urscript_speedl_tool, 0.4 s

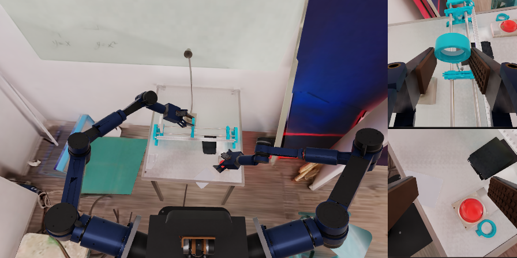R 147 1206 490, -47 82 32, 55 -1 83, 74. L -1 1140 703, 73 68 7, -5 16 -99, 39. Camera 1334, 1 87 50, 100 -1 0

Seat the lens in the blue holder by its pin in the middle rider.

speedl(in_tool([0.000, 0.000, 0.000, 0.00, 0.00, 0.00]), a=5) # right
rq_move(0) # right
speedl(in_tool([-0.003, 0.013, 0.007, 0.00, 0.00, 0.00]), a=5) # left
rq_move(144) # left
